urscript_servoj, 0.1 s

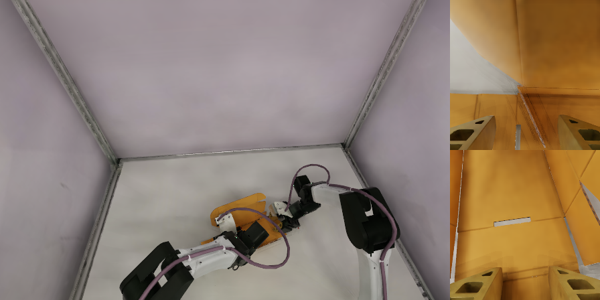R joints 8 126 77 -42 -50 -93, 355 -124 14, -13 76 -64, 99 16 0, 32. L joints -54 109 65 -29 -40 -67, 309 61 51, 64 20 -75, 32 -95 2, 43. Camera -41 63 884, 68 -2 -73, -7 -100 -3
servoj([0.1465, 2.1982, 1.3523, -0.7411, -0.8763, -1.6167]) # right
rq_move(166) # right
servoj([-0.9365, 1.9075, 1.1287, -0.5109, -0.6903, -1.1770]) # left
rq_move(137) # left

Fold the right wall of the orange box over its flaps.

servoj([0.1527, 2.2119, 1.3450, -0.7370, -0.8344, -1.6189]) # right
rq_move(168) # right
servoj([-0.9502, 1.9475, 1.1264, -0.5002, -0.6966, -1.1840]) # left
rq_move(136) # left
